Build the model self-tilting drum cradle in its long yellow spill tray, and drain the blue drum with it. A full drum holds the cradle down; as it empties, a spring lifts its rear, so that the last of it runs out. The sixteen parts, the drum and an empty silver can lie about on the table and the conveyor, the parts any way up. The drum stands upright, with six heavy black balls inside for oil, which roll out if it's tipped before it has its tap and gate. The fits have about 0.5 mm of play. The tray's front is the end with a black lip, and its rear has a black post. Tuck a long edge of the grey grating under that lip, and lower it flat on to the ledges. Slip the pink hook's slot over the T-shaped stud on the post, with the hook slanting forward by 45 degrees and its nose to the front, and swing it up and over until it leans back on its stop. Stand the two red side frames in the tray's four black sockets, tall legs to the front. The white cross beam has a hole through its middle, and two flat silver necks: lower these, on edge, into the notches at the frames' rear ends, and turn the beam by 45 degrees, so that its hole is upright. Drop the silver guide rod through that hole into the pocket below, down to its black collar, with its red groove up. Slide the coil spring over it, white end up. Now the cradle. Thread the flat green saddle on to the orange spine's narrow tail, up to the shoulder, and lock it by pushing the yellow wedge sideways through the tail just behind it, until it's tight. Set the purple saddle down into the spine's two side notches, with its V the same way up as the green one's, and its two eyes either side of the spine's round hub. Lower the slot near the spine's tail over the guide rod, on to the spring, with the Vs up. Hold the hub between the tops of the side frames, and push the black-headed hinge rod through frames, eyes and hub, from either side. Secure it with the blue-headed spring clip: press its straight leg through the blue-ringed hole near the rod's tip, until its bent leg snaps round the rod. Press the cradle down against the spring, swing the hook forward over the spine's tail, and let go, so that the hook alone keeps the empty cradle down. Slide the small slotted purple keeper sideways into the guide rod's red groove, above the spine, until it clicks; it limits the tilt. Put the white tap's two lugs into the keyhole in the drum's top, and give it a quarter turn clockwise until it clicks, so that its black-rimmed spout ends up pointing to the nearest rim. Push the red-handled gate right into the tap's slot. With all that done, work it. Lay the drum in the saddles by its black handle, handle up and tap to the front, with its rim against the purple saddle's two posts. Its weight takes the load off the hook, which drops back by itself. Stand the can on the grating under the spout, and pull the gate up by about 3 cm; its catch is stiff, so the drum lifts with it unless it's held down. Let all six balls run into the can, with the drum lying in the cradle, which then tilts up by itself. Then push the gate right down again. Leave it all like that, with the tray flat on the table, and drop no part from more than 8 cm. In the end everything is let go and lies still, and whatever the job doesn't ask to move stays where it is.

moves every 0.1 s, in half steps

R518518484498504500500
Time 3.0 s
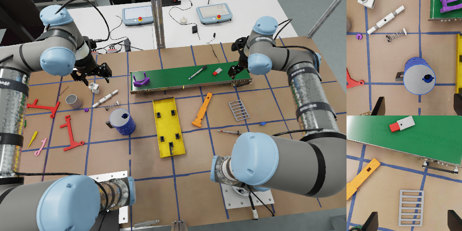C565 R585687395508599511593488534087 L415658364498600501599502515087

R559564445490514501500
R605620388481526504500
R636668334473536507500
R613644353477530507500
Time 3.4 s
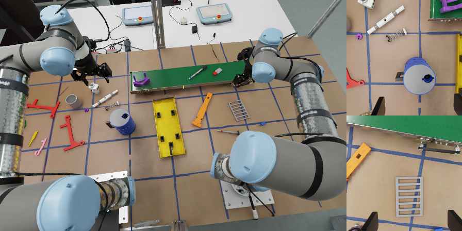C565 R596699384508600503596492526087 L415658364498600501599502515087

R601648337477532509500
R572620362481526508500
R549586397487520504500
R529554433492512503500
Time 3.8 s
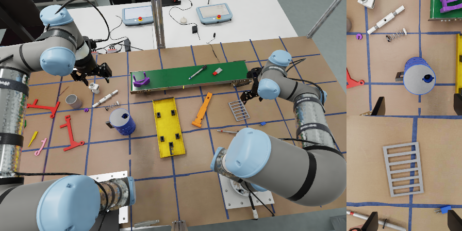C565 R605714367504600494599497515087 L415658364498600501599502515087

R515528464496508501500
R508512483
R505504493
R502502498
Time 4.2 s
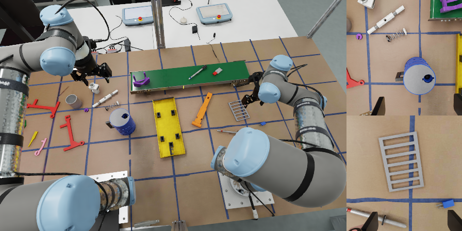C565 R607716364504600492599497513087 L415658364498600501599502515087

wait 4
R500502502502506500500
R497506506502512498500
R495512509502522498500
R493520511502532498500
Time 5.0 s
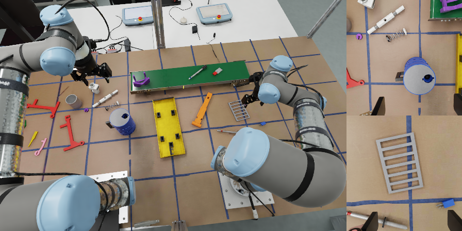C565 R607717364504600493600496508087 L415658364498600501599502515087

R490526515502542498500
R488532517504552499500
R486536518504560499500
R483540520504568499500
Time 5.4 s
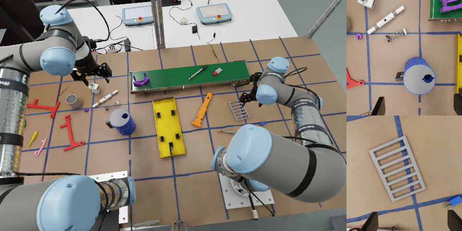C565 R606720366504600494599496487087 L415658364498600501599502515087

R481542522504574499500
R479546524506578499500
R479546524506580499500
R477548523506582499500
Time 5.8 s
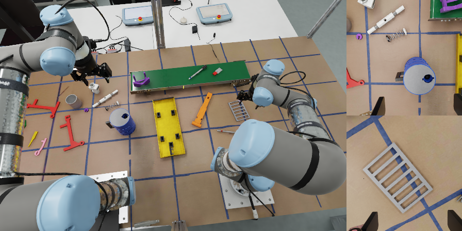C565 R603725369503600495590495457087 L415658364498600501599502515087

R477548521506584499500
R475548519506584499500
R475546519506582501500
R476546517504580500500
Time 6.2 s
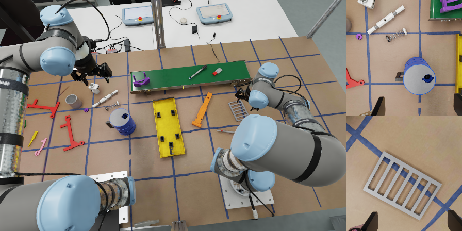C565 R601731372502600497570497428087 L415658364498600501599502515087

R476542515504576502500
R476540513504570502500
R478536511504564502500
R479532509504556502500
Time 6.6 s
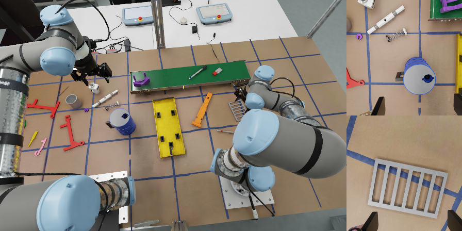C565 R599735373501600498548498412087 L415658364498600501599502515087

R483528508504548502500
R485522506502538500500
R489516505502528500500
R492512503500518500500
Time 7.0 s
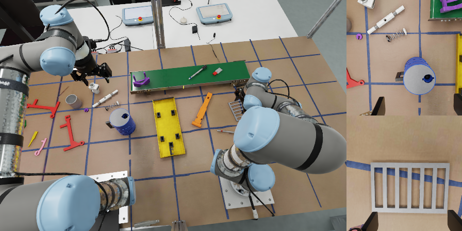C565 R597738375500600500529500404087 L415658364498600501599502515087

R494508501500510500500
R496506500
R498504500
hold
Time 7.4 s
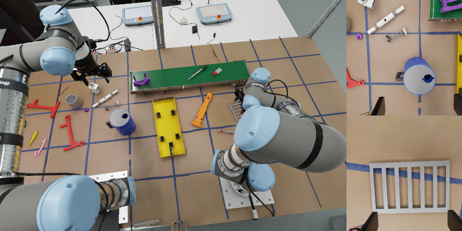C565 R596739375500600500526500403087 L415658364498600501599502515087

hold
hold
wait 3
R502510500500500500474
R504520500500500500474
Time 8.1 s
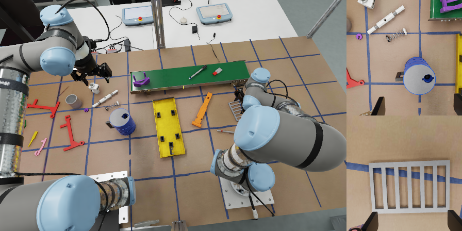C565 R596739375500600500526500403087 L415658364498600501599502515087

R506528503500500500474
R506532503
R508532503500500500487
R508530503
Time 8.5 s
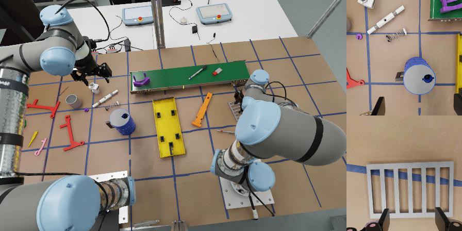C565 R597743375500600500526500403061 L415658364498600501599502515087

R508528503
R506526503
R506524501
R506522501
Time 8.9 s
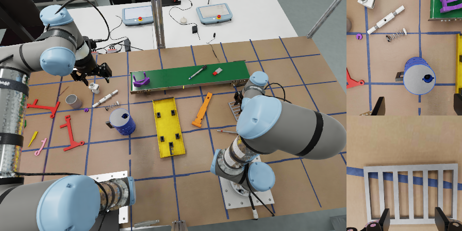C565 R597746375500600500526500403061 L415658364498600501599502515087

R504518500
R504516500
R502514500
R502514500
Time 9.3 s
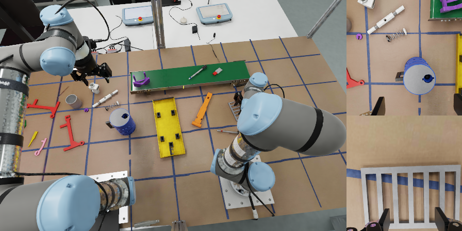C565 R598748375500600500526500403061 L415658364498600501599502515087

R502512500
R502512500
R502510500
R502510500
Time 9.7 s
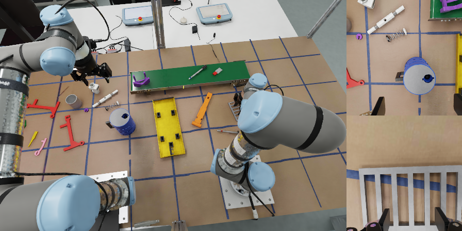C565 R598750375500600500526500403061 L415658364498600501599502515087

R502508500
R502508500
R502508500
R502508500
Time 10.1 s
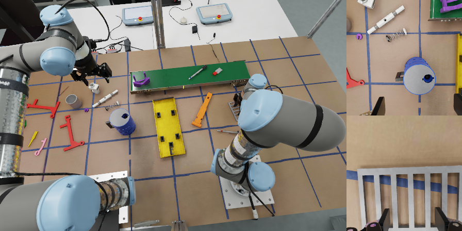C565 R598751375500600500526500403061 L415658364498600501599502515087

R502508500
R502508500
R502508500
R502508502
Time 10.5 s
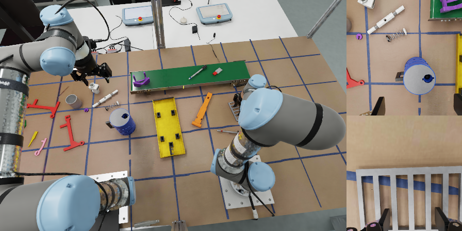C565 R598752375500600500526500403061 L415658364498600501599502515087

R502508502
R502506500
R500504500
hold
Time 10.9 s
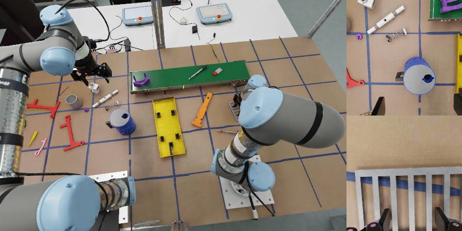C565 R598753375500600500526500403061 L415658364498600501599502515087

hold
hold
hold
R500500500500500500460
R500500500500500500460
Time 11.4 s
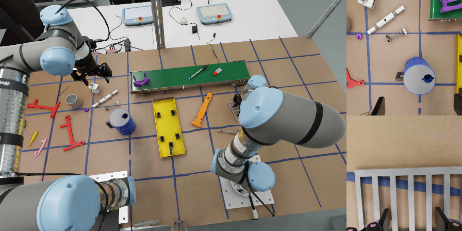C565 R598753375500600500526500403061 L415658364498600501599502515087

R500500500500500500460
hold
R500500500500500500460
R500500500500500500460
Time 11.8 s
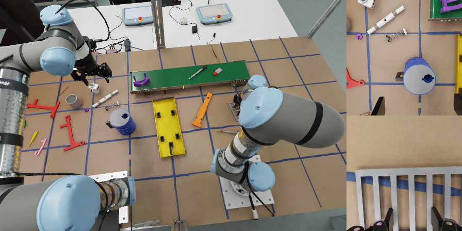C565 R598753375500600500526500403050 L415658364498600501599502515087

R500500500500500500460
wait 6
R500488500
R500476500
R500464498
R502454502
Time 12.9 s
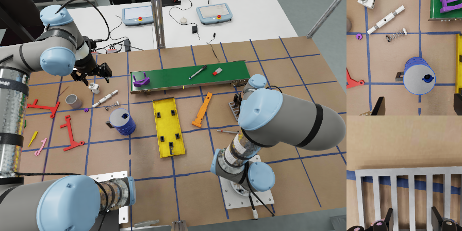C565 R598751375500600499526499403050 L415658364498600501599502515087

R502450502
R502456502
R502468502
R502478502
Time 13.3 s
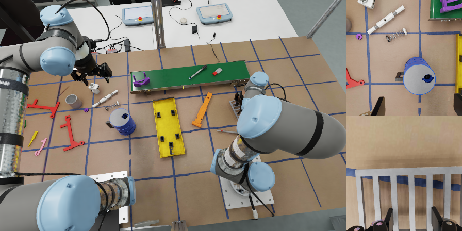C565 R598746375500600499526499403050 L415658364498600501599502515087

R502486502
R502492502
R501494504
R501496504
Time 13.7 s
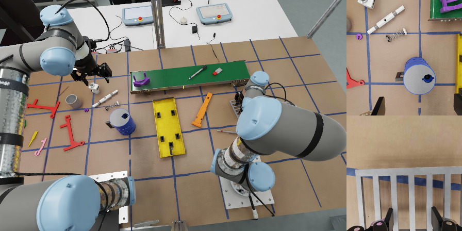C565 R598745375500600499526500403050 L415658364498600501599502515087

R501496504
hold
hold
hold
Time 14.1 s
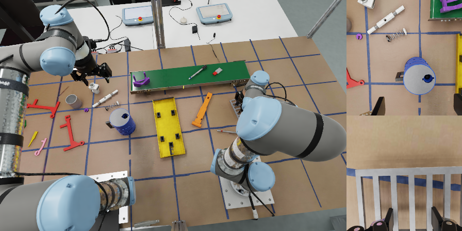C565 R598745375500600500526500403050 L415658364498600501599502515087

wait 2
R479494509498490502490
R425478533496464503490
R350452558491430507490
R268426570489398509490
R295436557489410507490
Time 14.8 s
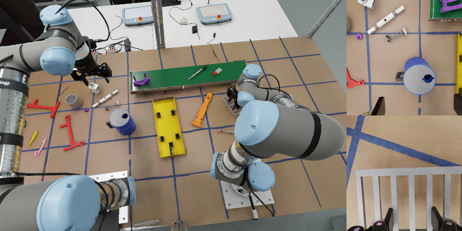C565 R583740381498600497548498412050 L415658364498600501599502515087

R257422542489400509490
R251422521487400508490
R303438510489422507490
R335448498491436505490
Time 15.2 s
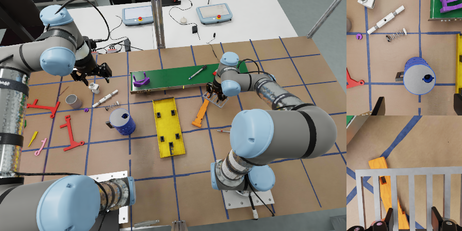C565 R556731386497600492578497438050 L415658364498600501599502515087

R394466495496460503490
R436480494498476502490
R464490496498488500490
R482496498498494500490
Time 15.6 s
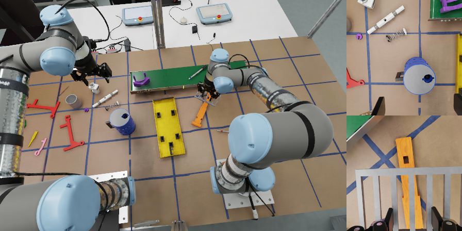C565 R546727385498599490585497448050 L415658364498600501599502515087

R490500499
R496502500
hold
hold
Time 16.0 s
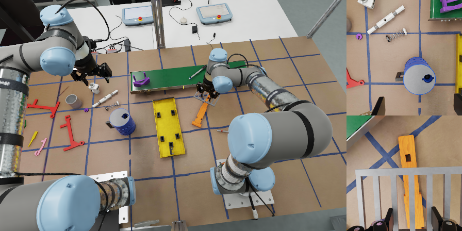C565 R545727385498599489586496449050 L415658364498600501599502515087

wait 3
R475502505500492502490
R409510515498468504490
R314522521493438505490
R214540511491408509490
R249536505491420507490
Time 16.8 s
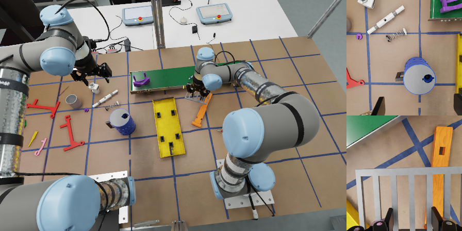C565 R527730387499599487595497469050 L415658364498600501599502515087

R207550478489410507490
R283540475491434505490
R270548455491432505490
R305544451493442505490
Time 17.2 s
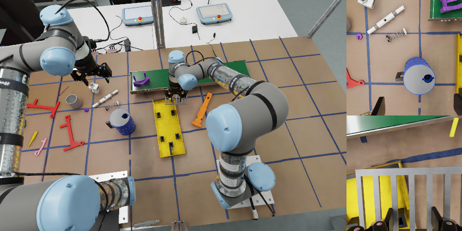C565 R498735385501598483600499500050 L415658364498600501599502515087

R354532458496456503490
R405522470496472501490
R448512481498484502490
R473506491498492500490
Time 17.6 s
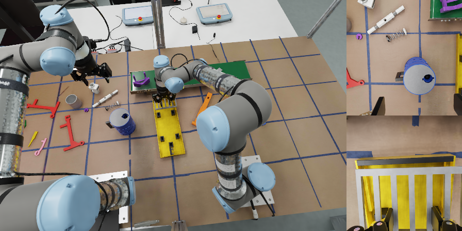C565 R484738381503598481599500515050 L415658364498600501599502515087

R487502494
R494500497
hold
hold
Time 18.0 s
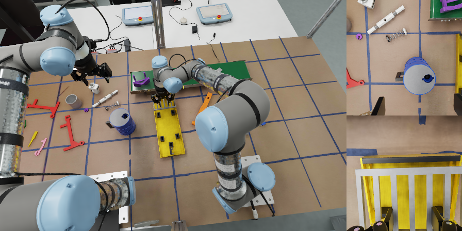C565 R482738380503598481599500516050 L415658364498600501599502515087

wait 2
R502504500
R502508500
R502510500
R502512500
R502514500
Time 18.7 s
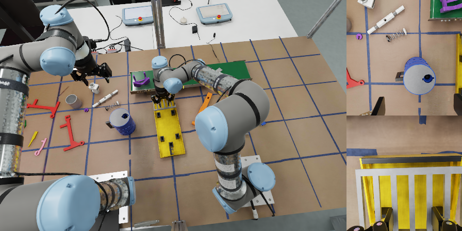C565 R482739380503598481599500516050 L415658364498600501599502515087

R502512500
R502512500
R502512500
R502512500502502502490
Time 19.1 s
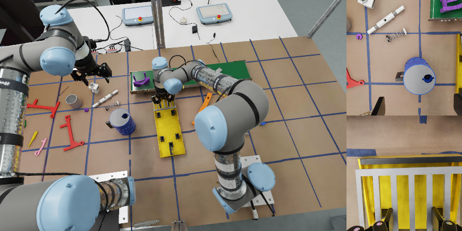C565 R482740380503598481599500516051 L415658364498600501599502515087

R502510500
R500510500
R500510500
R500508500
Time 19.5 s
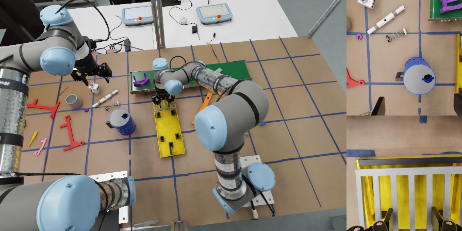C565 R482742380502598481599501516051 L415658364498600501599502515087

R500508498
R502510498
R502510498
R502508500
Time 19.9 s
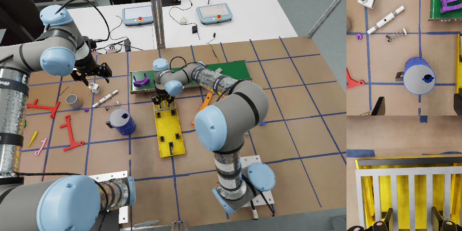C565 R482742380502598482599501516051 L415658364498600501599502515087

R500506500
R500504500
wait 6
R500502500
hold
R500504500
R500504500
hold
